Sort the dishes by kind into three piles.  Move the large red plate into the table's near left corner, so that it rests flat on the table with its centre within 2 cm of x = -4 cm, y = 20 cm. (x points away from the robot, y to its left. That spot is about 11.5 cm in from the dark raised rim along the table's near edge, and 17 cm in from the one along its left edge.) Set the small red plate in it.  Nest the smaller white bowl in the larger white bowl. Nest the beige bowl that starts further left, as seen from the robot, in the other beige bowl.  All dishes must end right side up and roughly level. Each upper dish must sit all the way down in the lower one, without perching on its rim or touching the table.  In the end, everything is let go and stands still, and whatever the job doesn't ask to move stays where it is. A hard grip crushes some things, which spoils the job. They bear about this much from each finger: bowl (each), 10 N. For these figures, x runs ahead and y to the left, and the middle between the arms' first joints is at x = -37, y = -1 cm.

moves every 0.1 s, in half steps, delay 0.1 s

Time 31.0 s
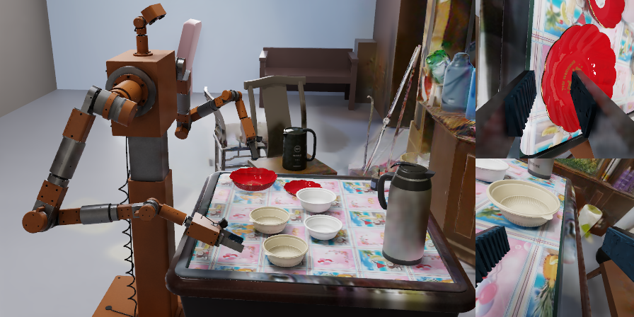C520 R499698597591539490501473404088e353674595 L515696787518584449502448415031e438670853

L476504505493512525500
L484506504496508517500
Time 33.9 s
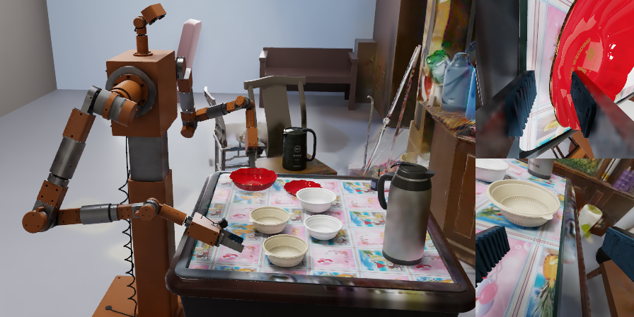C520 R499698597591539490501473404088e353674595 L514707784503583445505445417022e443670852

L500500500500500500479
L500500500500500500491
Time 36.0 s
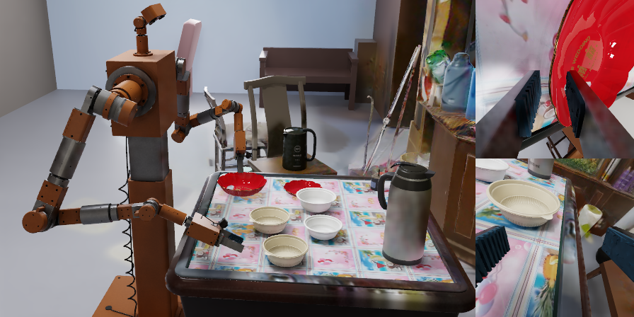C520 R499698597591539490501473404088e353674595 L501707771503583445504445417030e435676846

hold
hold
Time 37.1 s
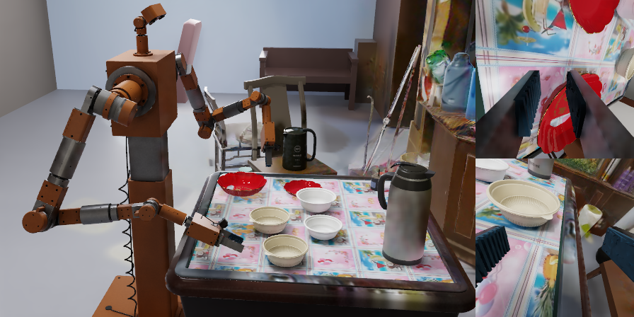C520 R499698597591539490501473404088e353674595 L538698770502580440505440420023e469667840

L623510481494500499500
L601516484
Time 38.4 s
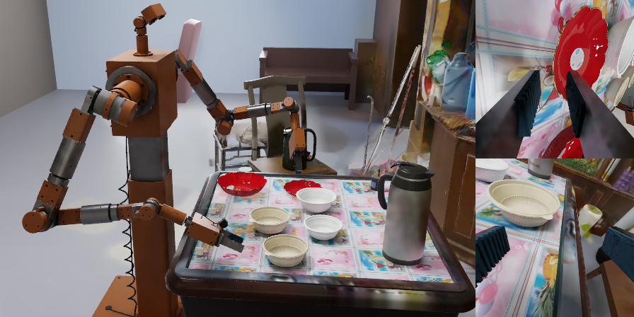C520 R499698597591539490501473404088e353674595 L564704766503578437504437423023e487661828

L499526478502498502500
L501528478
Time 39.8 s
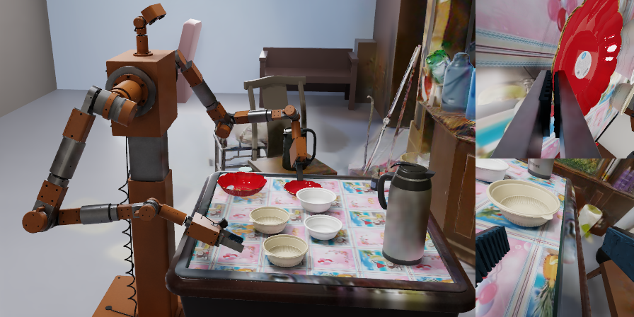C520 R499698597591539490501473404088e353674595 L565712759503578438505438422002e487663823

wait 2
L491482513
L483466524
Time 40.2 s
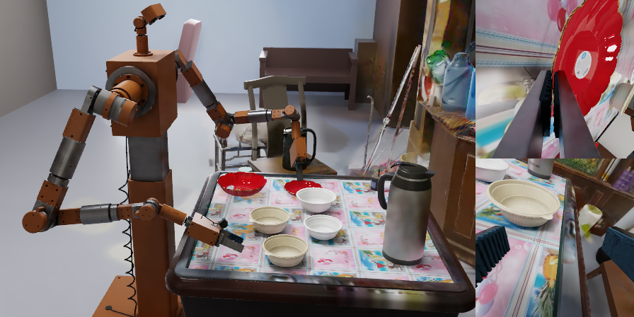C520 R499698597591539490501473404088e353674595 L563711760503578438505438422002e486663824

L449450530
L417438530
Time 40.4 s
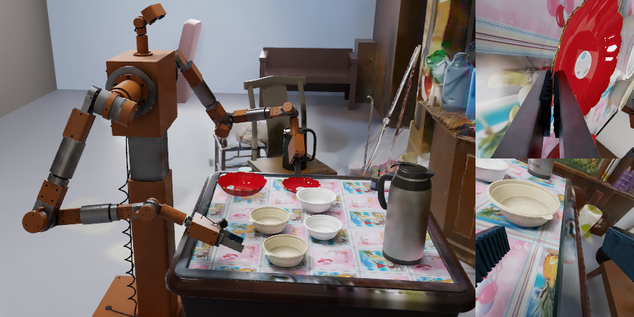C520 R499698597591539490501473404088e353674595 L559705763503578438505438422002e483664828

L392450523
L381460512504500500500
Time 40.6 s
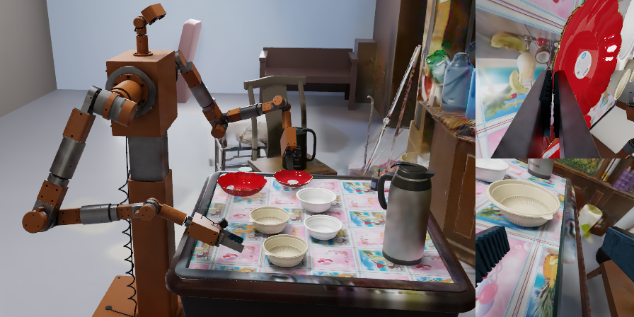C520 R499698597591539490501473404088e353674595 L548699765503578438505438422002e476667833

L374472505508502501500
L373476501510502499500
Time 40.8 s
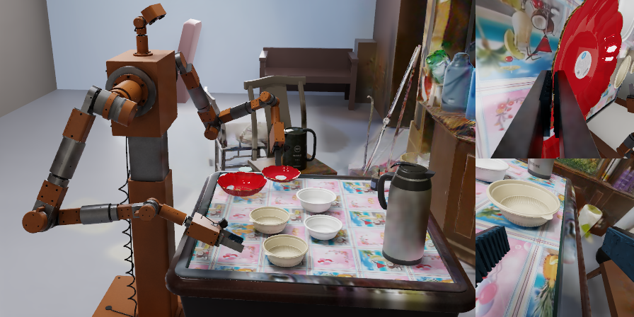C520 R499698597591539490501473404088e353674595 L535695765502580440504440420002e468670837

L375484497510500499500
L376492493510500501500
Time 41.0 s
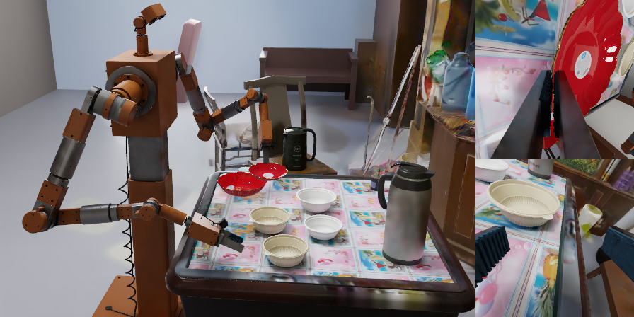C520 R499698597591539490501473404088e353674595 L522693765503582443504443418002e461672839

L395502494508500501500
L413508494
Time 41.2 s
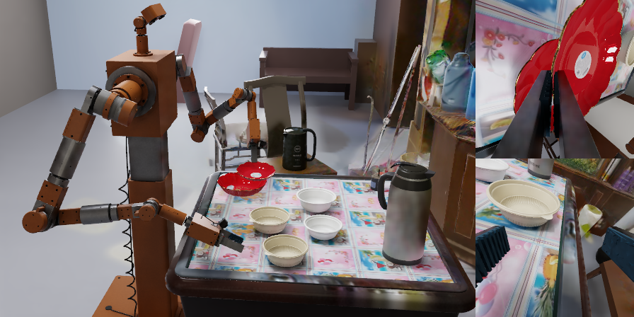C520 R499698597591539490501473404088e353674595 L510693765503584446504446416002e454674841

L439512499504500502500
L462512501
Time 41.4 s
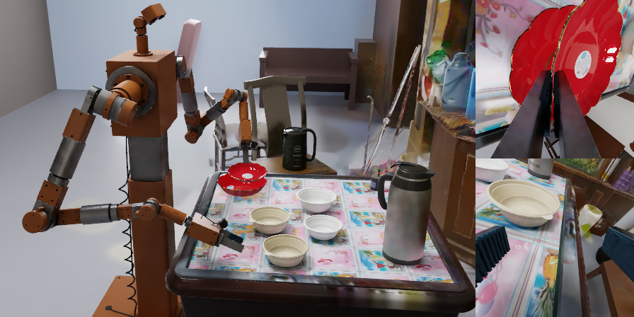C520 R499698597591539490501473404088e353674595 L503694765503585447505447415002e450675841

L482506500
L494502499
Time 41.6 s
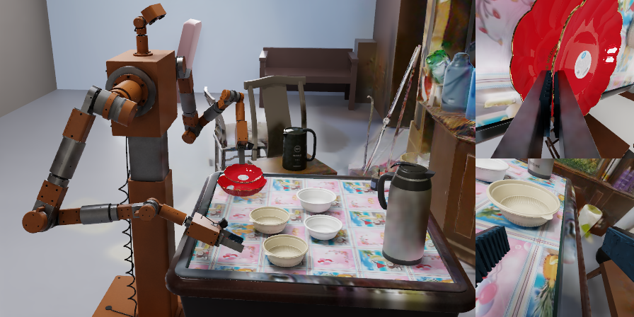C520 R499698597591539490501473404088e353674595 L501695765503585448505448415002e448676841

hold
hold
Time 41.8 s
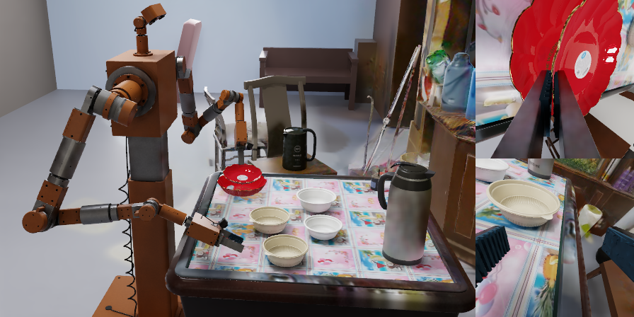C520 R499698597591539490501473404088e353674595 L501695765503585448505448415002e447676841

L502514500
L504528500498500498500
L502538500
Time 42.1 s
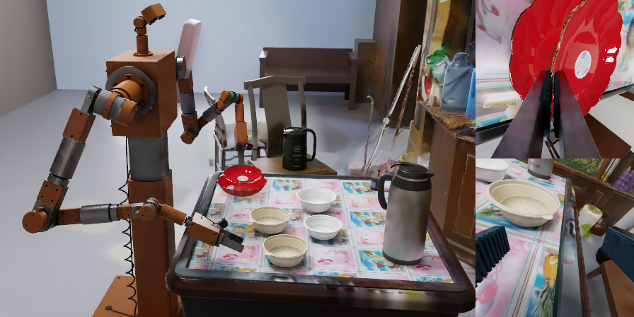C520 R499698597591539490501473404088e353674595 L502697764503585447504447415002e445676841

L498540500
L498534500
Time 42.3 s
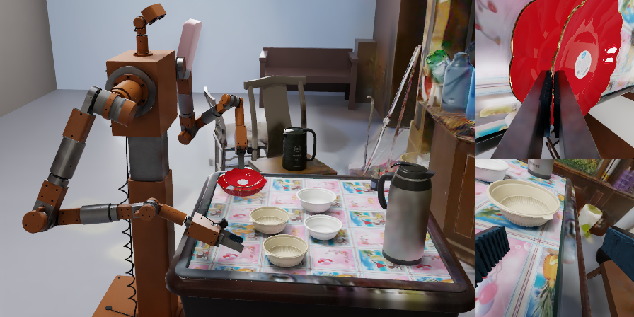C520 R499698597591539490501473404088e353674595 L502702764503585447504447416002e442677841

L498528498
L500520498
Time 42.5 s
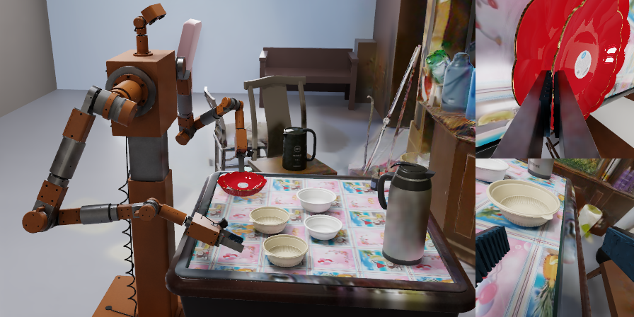C520 R499698597591539490501473404088e353674595 L502704765504585447504447416002e441678840

L500514500
L500508500500500500516
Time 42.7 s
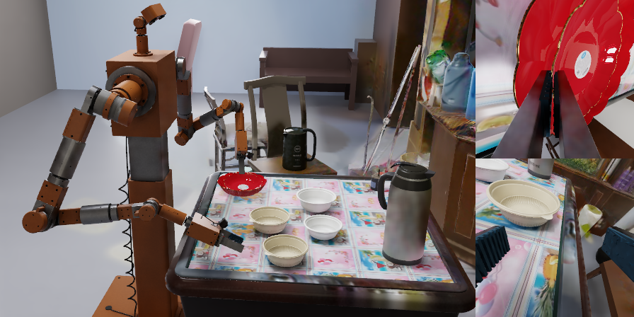C520 R499698597591539490501473404088e353674595 L502706765503585447505447416002e440678840

L498504500500500500516
L498500500500502500509
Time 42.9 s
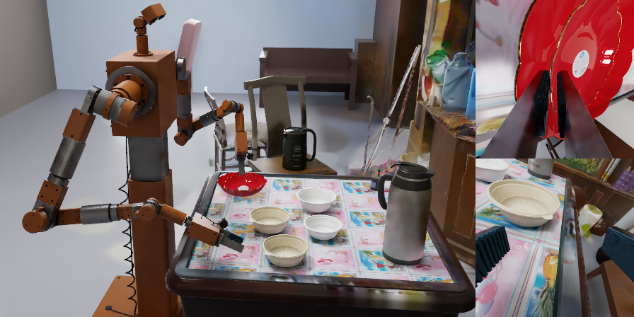C520 R499698597591539490501473404088e353674595 L502706765503585447505447416017e439678840

hold
hold
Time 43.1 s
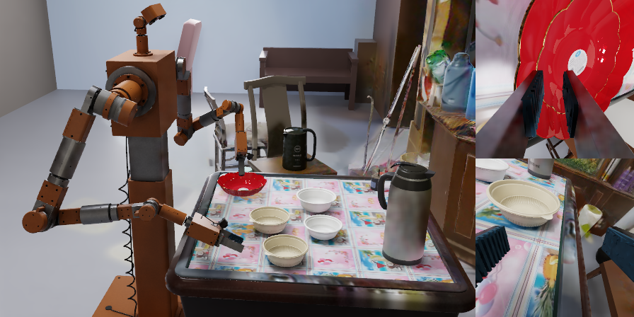C520 R499698597591539490501473404088e353674595 L502706764503584447504446416017e439678840

hold
L501484508
L500468514
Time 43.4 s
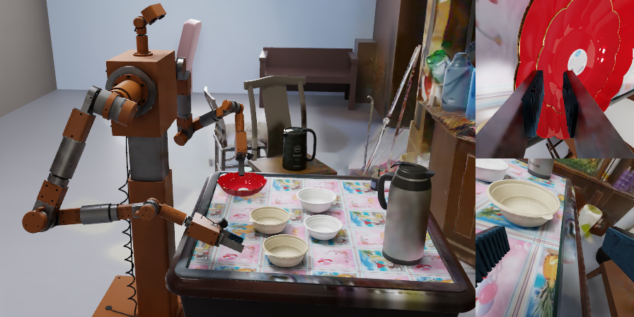C520 R499698597591539490501473404088e353674595 L501706765502584447504447416017e440678841

L500450532
L498440549
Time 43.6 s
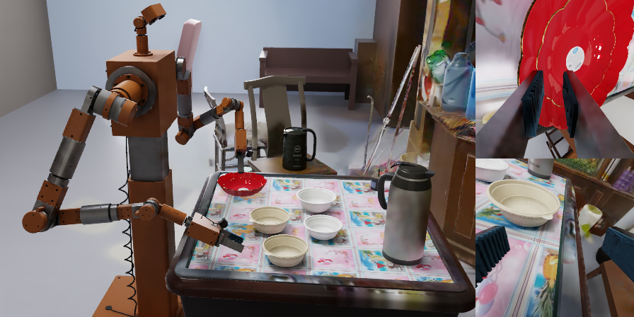C520 R499698597591539490501473404088e353674595 L501701767502584446504446416017e441676844

L500450554
L500464552
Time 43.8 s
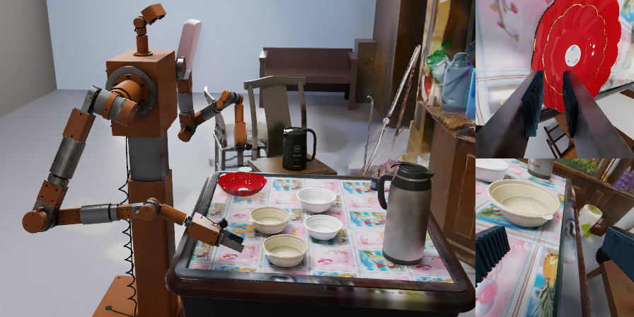C520 R499698597591539490501473404088e353674595 L501695773502584446504446416017e442673848

L499480540
L499490528
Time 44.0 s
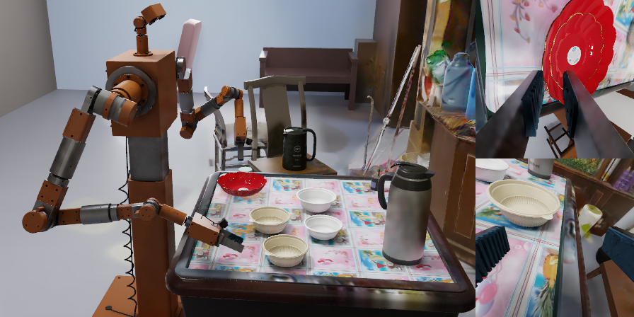C520 R499698597591539490501473404088e353674595 L501692778503584446504446416017e442670851

L500496514
L500498504
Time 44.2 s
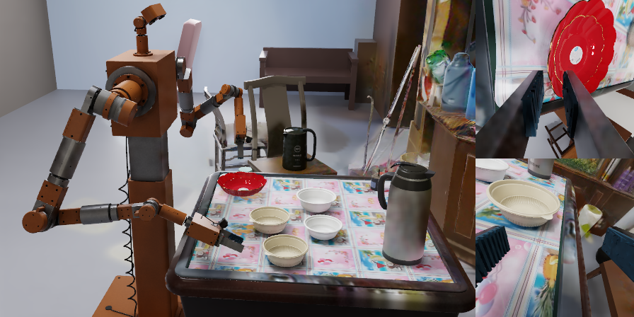C520 R499698597591539490501473404088e353674595 L501692779503584446504446416017e442670853

hold
hold
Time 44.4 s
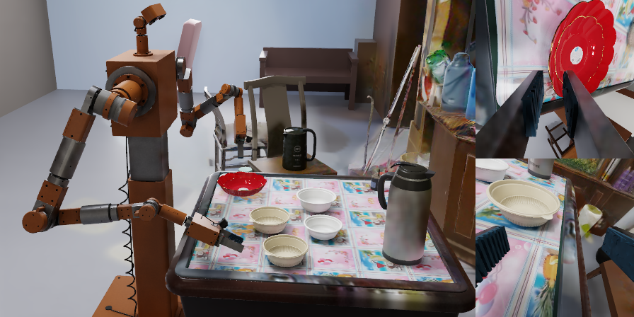C520 R499698597591539490501473404088e353674595 L501692779503584446504446416017e442669853

R515488510505502505460
R529476521509506509460
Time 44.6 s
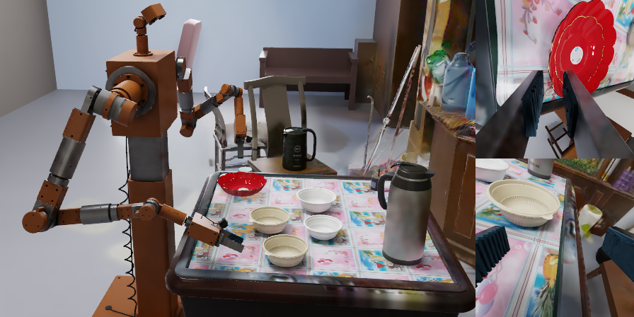C520 R499699597590543489501474403079e356675596 L501692779503584446504446416017e442669853

R559454537522514516460
R578448549531518526463
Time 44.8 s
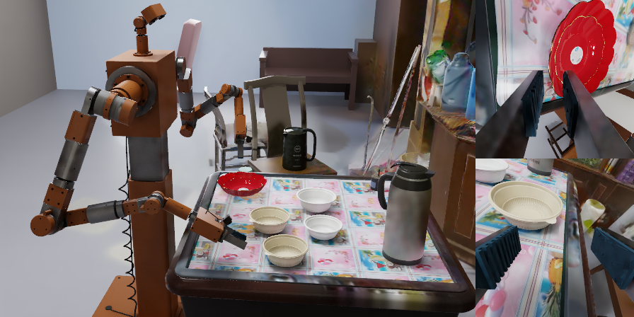C520 R504696601585551488498481402054e367682602 L501692779503584446504446416017e442669853

R593438555535520526475
R591444556538522528488
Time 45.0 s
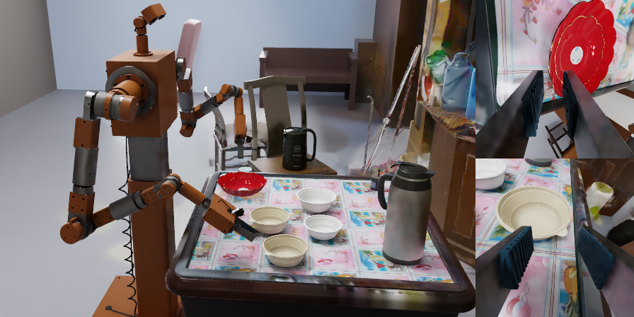C520 R512691606578562489492492401034e390688612 L501692779503584446504446416017e442669853

R589454558538524528500
R589462556538524530500
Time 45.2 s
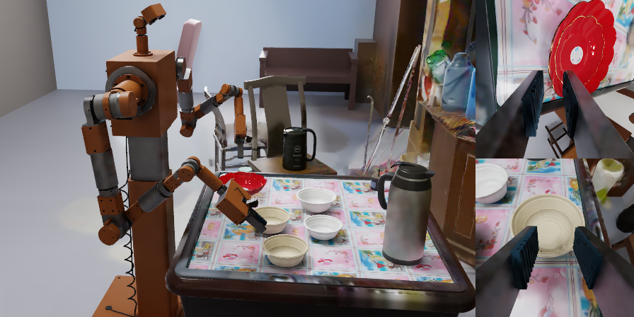C520 R521687611569572491483504402032e414689622 L501692779503584446504446416017e442669853

R587472558540522531500
R585476556538522530500
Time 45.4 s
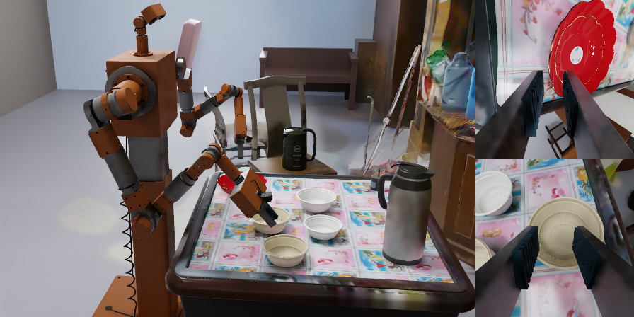C520 R529686617559581497473516405031e434684629 L501692779503584446504446416017e442669853

R585488556538522532500
R585496558538520532500
